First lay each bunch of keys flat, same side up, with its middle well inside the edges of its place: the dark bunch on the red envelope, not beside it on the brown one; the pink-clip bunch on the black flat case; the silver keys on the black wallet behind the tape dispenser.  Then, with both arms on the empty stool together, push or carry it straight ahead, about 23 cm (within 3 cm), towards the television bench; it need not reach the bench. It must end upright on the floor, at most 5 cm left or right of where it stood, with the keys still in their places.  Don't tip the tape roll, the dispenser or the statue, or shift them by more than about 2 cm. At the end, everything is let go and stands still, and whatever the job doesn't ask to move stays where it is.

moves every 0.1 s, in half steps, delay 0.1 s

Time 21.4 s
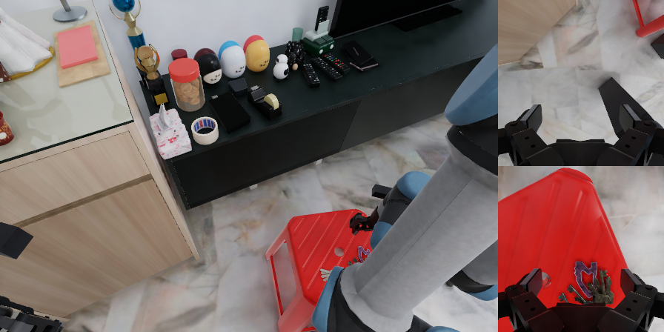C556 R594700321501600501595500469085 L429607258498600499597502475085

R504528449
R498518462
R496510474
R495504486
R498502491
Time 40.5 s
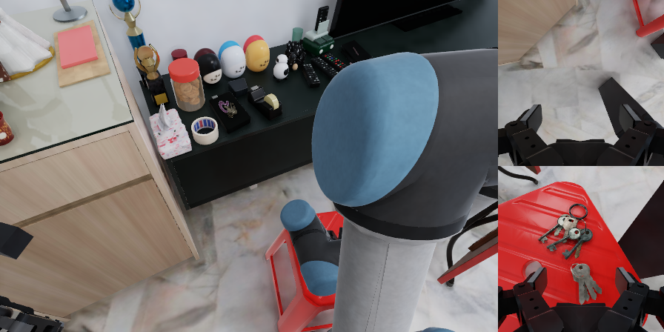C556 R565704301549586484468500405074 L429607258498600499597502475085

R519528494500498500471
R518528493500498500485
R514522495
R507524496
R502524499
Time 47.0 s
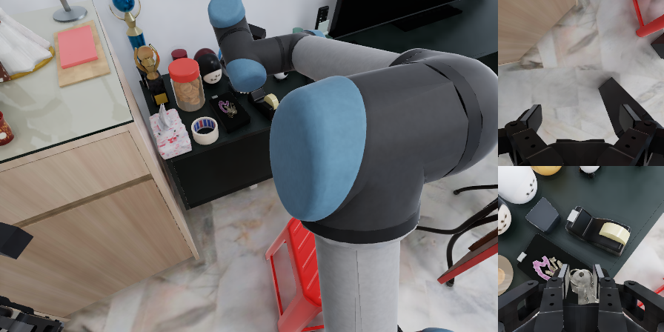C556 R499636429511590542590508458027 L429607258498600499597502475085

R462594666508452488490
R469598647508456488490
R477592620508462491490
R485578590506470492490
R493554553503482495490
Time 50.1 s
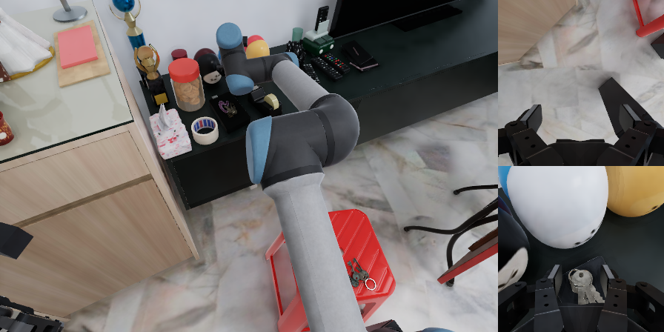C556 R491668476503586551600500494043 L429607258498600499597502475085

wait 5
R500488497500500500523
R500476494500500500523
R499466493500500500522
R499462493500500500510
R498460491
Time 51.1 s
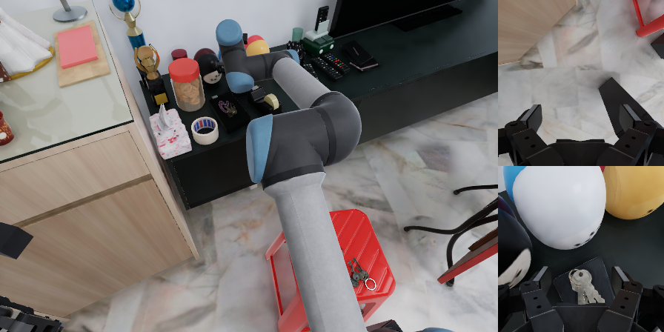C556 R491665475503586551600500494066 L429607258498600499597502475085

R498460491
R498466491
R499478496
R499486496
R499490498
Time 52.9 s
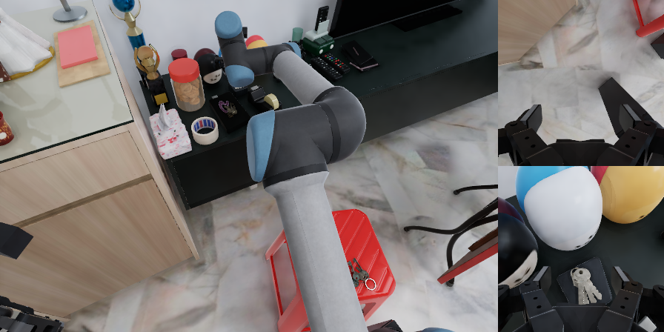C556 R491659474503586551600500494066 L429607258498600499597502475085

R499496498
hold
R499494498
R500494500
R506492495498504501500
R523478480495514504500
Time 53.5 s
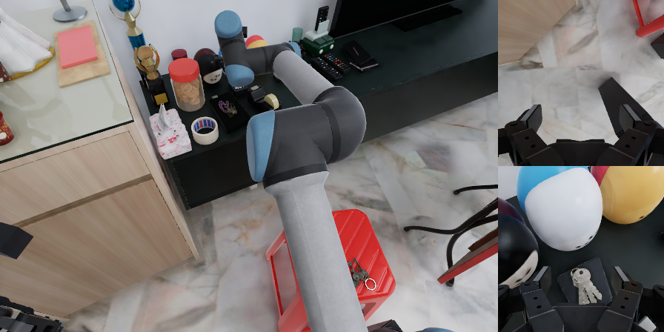C556 R491659474503586551600500494066 L429607258498600499597502475085

R548460458490528506500
R573442434485544510500
R593430409481556511500
R606422384481564511500
R613420362481568509500
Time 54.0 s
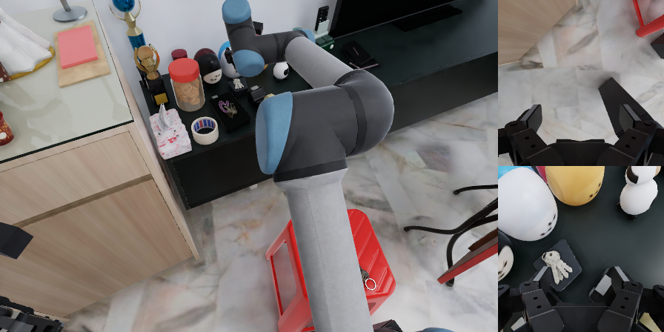C556 R504650461511591540594504465066 L429607258498600499597502475085

R614424348482570507500
R609432342484568503500
R599440345486564502500
R584452358489554499500
R562464385492542499500
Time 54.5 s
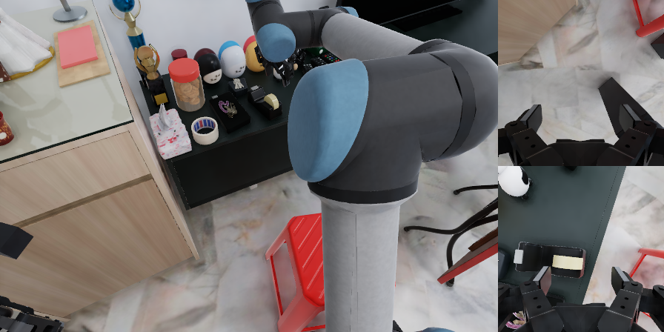C556 R528635427523596519564500423066 L429607258498600499597502475085

R541478425496526498500
R518488466499512498500
R508496491
R503496497
R503496497
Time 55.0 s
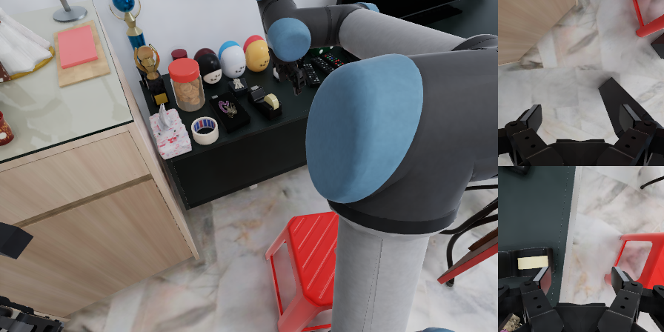C556 R534632415526596512551497414066 L429607258498600499597502475085

R502496499
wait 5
R505506496500504500500
R515524487497510500500
R531550475496520498500
R547578459495530497500
R561604442495542494500
R572624424493550492500
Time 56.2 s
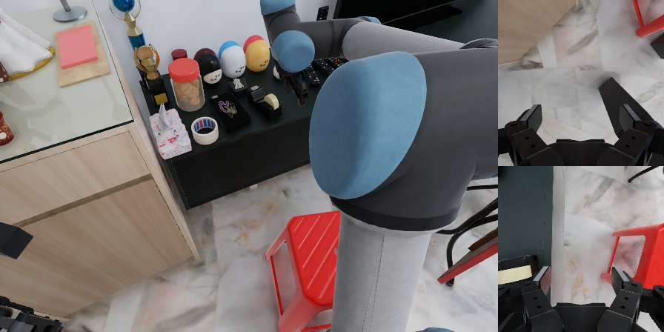C556 R540641409529596506538494408066 L429607258498600499597502475085

R580636406492556491500
R586644385491560489500
R587646366491564487500
R586642346491566484500
R581634331493568480500
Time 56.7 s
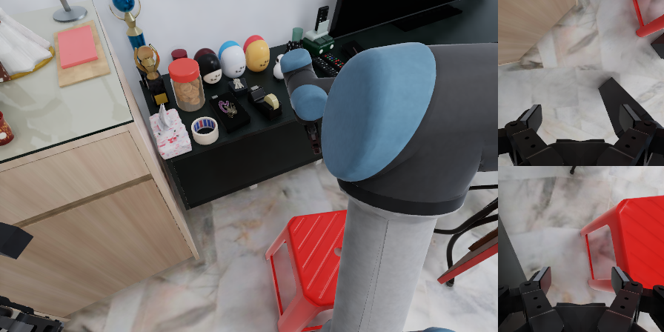C556 R559671385535593486493487401066 L429607258498600499597502475085

R575624318493566477500
R567608312492564475500
R557592310492560475500
R547576313493558474500
R538560321493552474500
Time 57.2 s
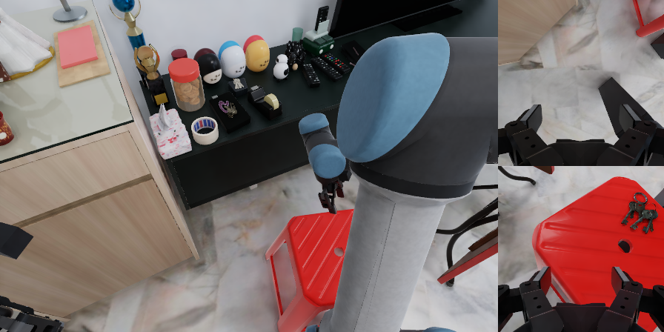C556 R574696344538584462443488418066 L429607258498600499597502475085

R528544335493546474500
R521532354493538477500
R513522380496530480500
R509514410497522487500
R504508444498514491500
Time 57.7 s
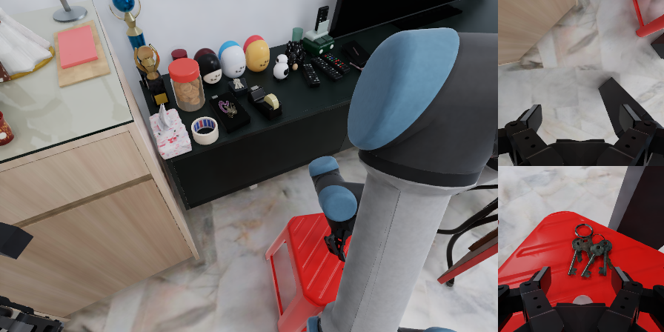C556 R580704310538576447420498441066 L429607258498600499597502475085

R503504476499506496500
R500502494
hold
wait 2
R505508490
R511516482
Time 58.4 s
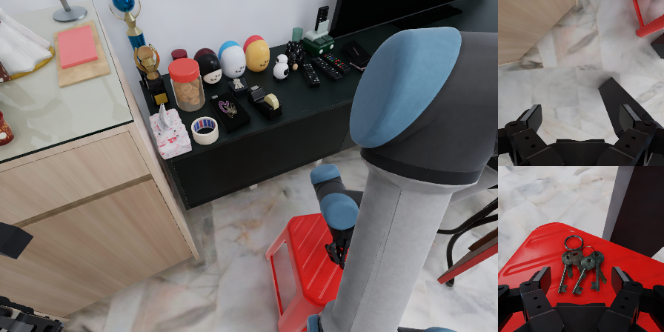C556 R580705305538574445417500444066 L429607258498600499597502475085

R516520476
R516520476
R514518477
R513516481
R506520489
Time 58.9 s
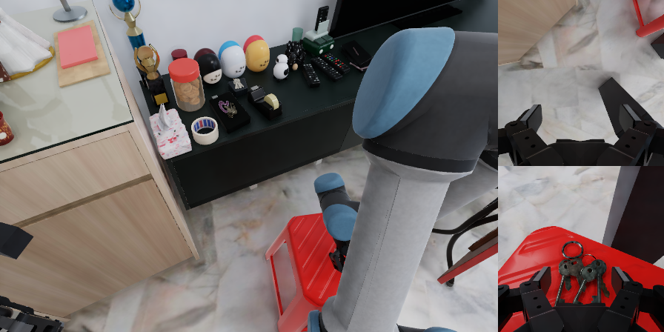C556 R583709301538574445417501444066 L429607258498600499597502475085

R503524495
R502524499
R500516500
R501512502
R501506502500500500480
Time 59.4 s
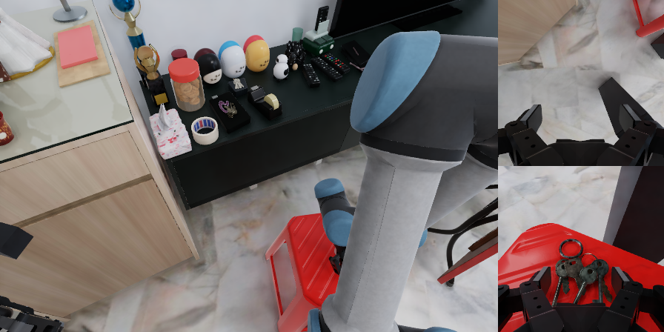C556 R584713299538574444417500444066 L429607258498600499597502475085

R501504502500500500480
R500500503500500500481
R500500503501500502495
R500498506
R501500504
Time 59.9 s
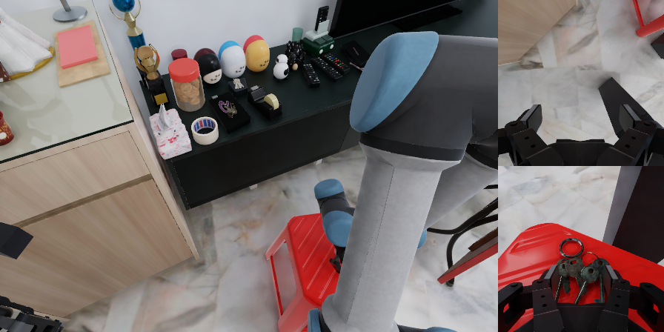C556 R584713299538574445417500444049 L429607258498600499597502475085

hold
hold
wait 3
R500488500
R498476501
R498476501
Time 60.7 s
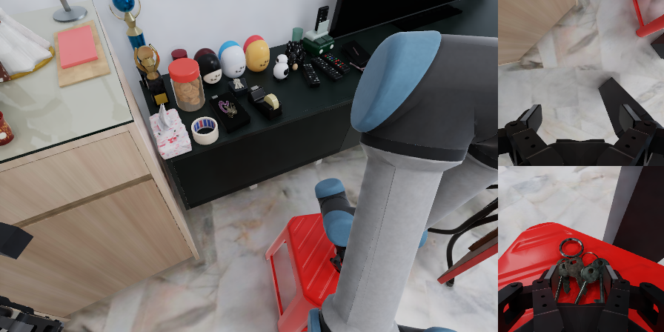C556 R584712300537575445417500444049 L429607258498600499597502475085

R500476500500500500460
R500474500500500500460
R500466500500500500460
R500464500
R500474500
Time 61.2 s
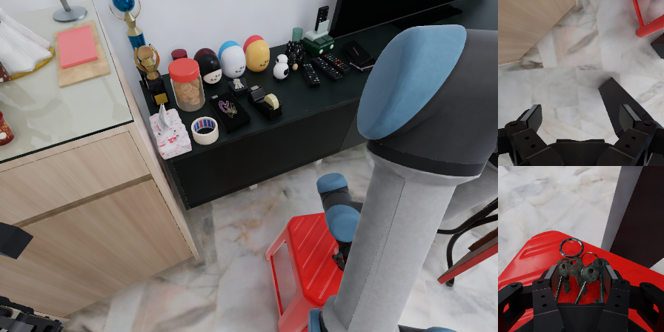C556 R584706300537575445417500444049 L429607258498600499597502475085

R500488500
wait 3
R498498507500498500490
R495494531501490504490
R487486567502480509490
R478476606505468514490
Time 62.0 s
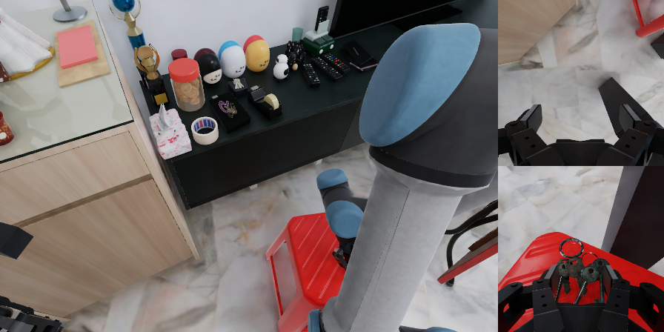C556 R583703303538575446419499441049 L429607258498600499597502475085

R464460638506460519490
R446444661507450520490
R425422676507442523490
R404398685508434525490
R381372683507428526490
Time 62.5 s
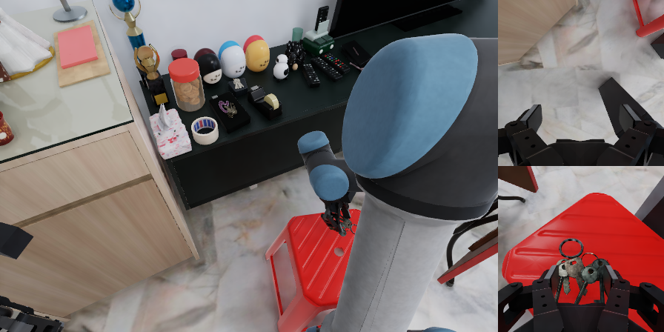C556 R572691336542583464446491416049 L429607258498600499597502475085

R359348673508424525490
R340328655508420522490
R328308631509418519490
R319294602507416518490
R318284571509418516490
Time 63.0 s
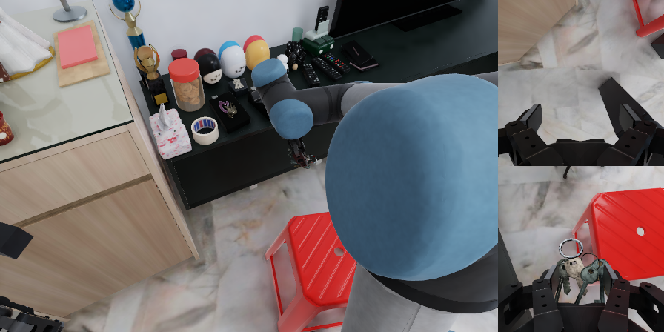C556 R539655371539592495506492401049 L429607258498600499597502475085

R326286540507422515490
R339292513509428511490
R356308493508434509490
R378328479508442506490
R403356473507454505490
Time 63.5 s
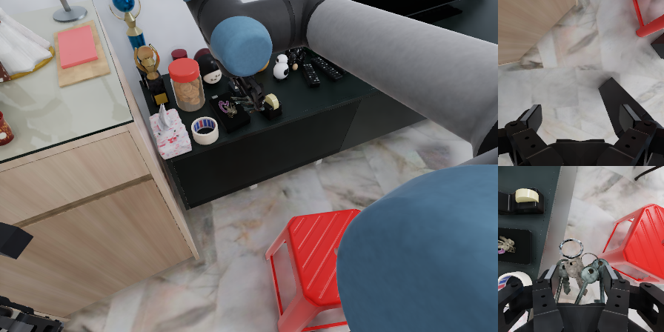C556 R502610378526595520560500420049 L429607258498600499597502475085

R430390474505466503490
R457432481505478503490
R481468490501490502490
R495488497
R499494498
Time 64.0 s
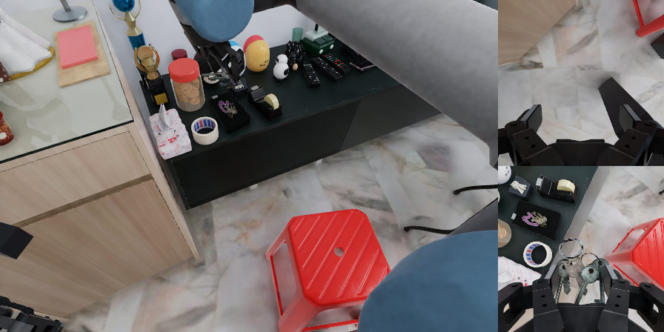C556 R490592374519594527575504434049 L429607258498600499597502475085

hold
hold
R491496505501496502490
R467492520504488502490
R435484544507474502490
R398480565510460502490
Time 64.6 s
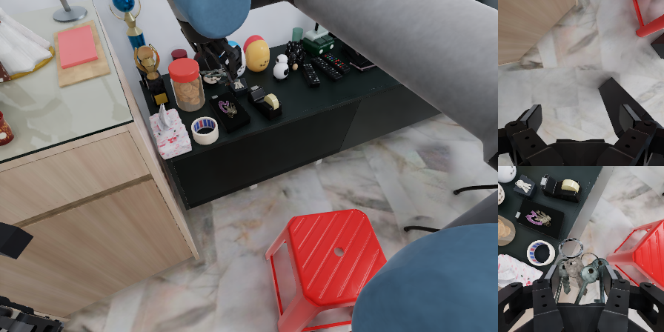C556 R487590376517594529578505438049 L429607258498600499597502475085

R367476579513448502490
R341478585514440501490
R321478584517434501490
R309482579520430499490
R304486567524430497490
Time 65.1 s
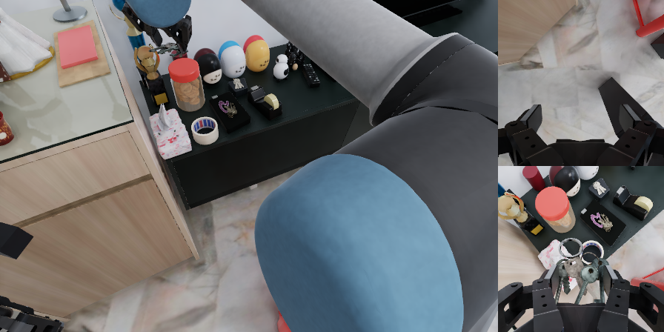C556 R455585394500590543597511477049 L429607258498600499597502475085

R303492554527430495490
R312496539529434496490
R327500523527438495490
R349504509527446495490
R374506501524454495490
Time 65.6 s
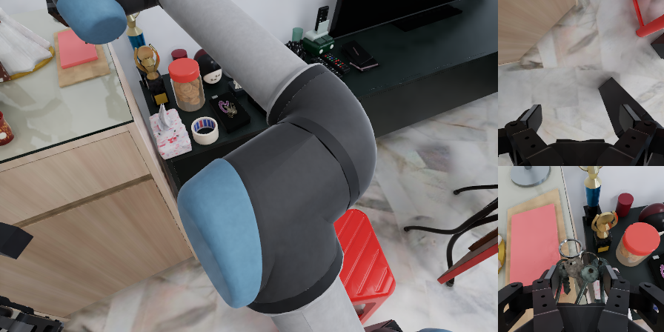C556 R413582404477580555595507530049 L429607258498600499597502475085

R405508498519466497490
R439506497511480498490
R472506498504492499490
R492504499
R497504500
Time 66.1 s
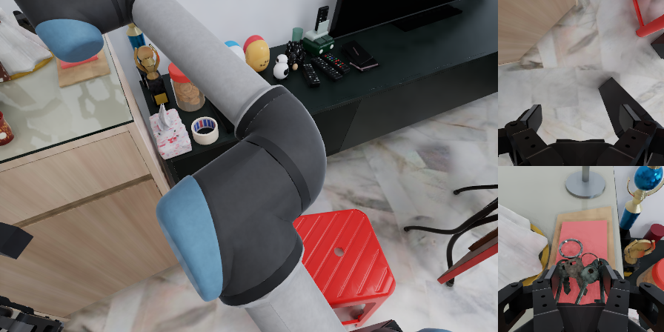C556 R397583403467574558587500549049 L429607258498600499597502475085

R497506500
R497504500
R498504501
hold
R497504500
R497506500
R498506501
R500504500
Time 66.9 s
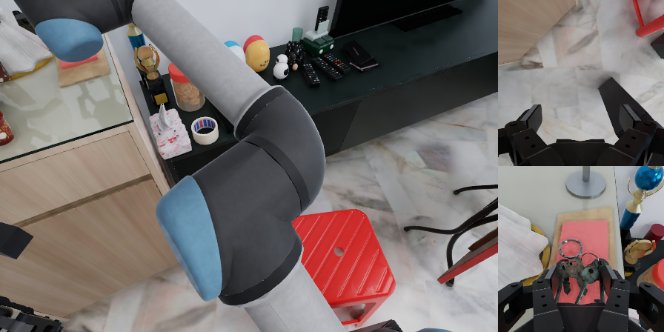C556 R397583403467574558587500549048 L429607258498600499597502475085

hold
hold
R494506508
R490514516504500502490
R486520523
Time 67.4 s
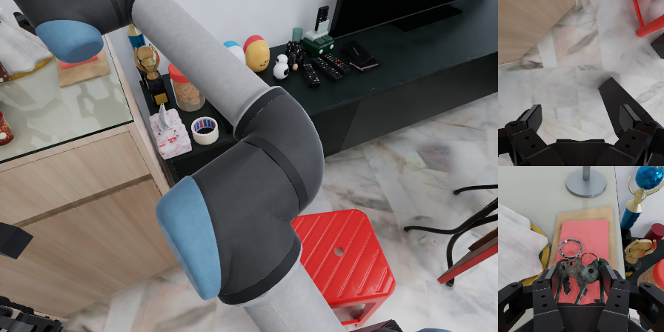C556 R397584404467574558587500549048 L429607258498600499597502475085

R487520522505502503490
R487518522
R493522514
R498524507
R501522502
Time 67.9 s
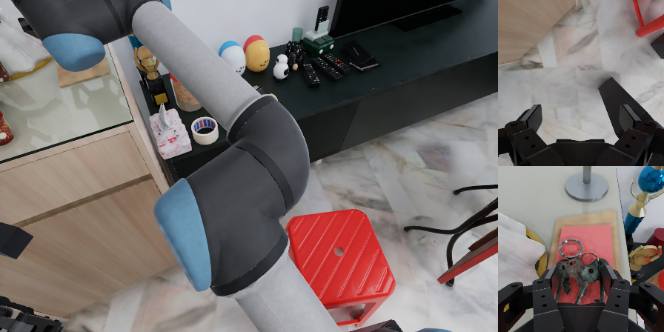C556 R394589408466572560588500548048 L429607258498600499597502475085

R501508502
R501496502501500502517
R503494500501500502517
R503494500500500500517
R503492500502500499512
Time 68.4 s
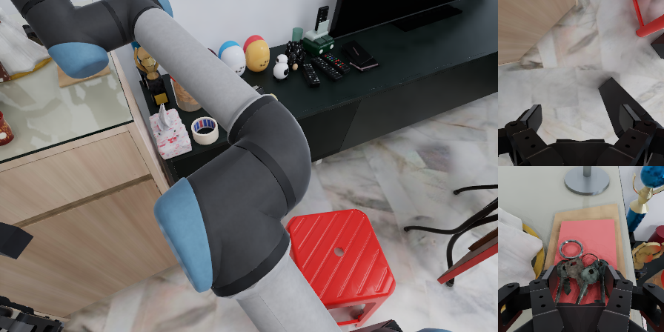C556 R394591408466572560588500548059 L429607258498600499597502475085

R503492500
hold
R502496499
R500492500
R500492500
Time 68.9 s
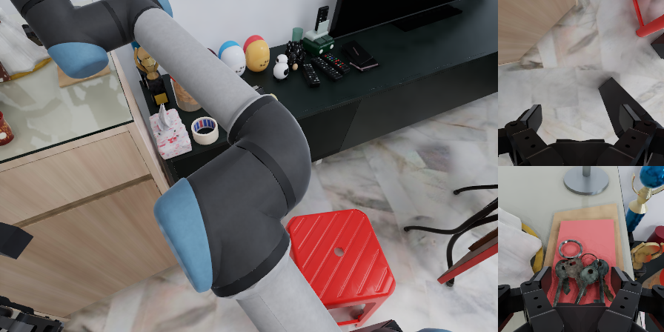C556 R394591408467572561588500548065 L429607258498600499597502475085

R500494500
hold
R502488496
R503476495
R505466493
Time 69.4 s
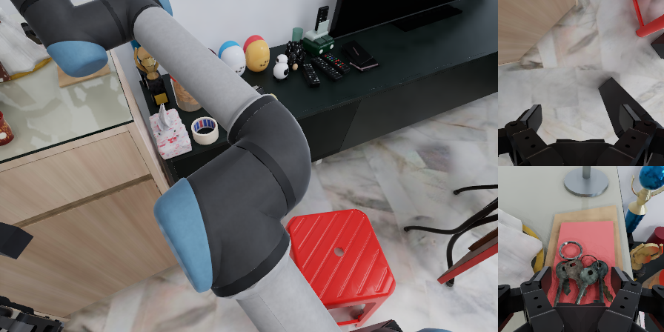C556 R394590408467572561588500548065 L429607258498600499597502475085

R505462493
R503462492
R503460492
R502466493
R500484497
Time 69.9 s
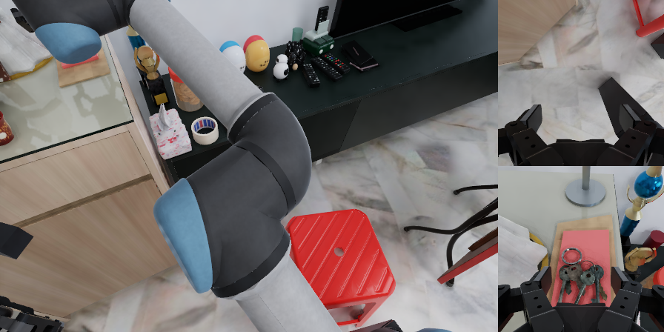C556 R395582407467572561588500548065 L429607258498600499597502475085

hold
R499504498
R499504498
R499504498
hold
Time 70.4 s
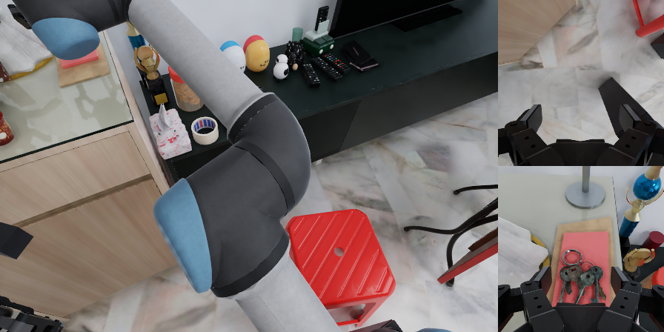C556 R395581407467572561588500548065 L429607258498600499597502475085

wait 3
R507500505
R529498518499500496500
R561494534499500490500
R600490551500500484500
R637488563499500480500
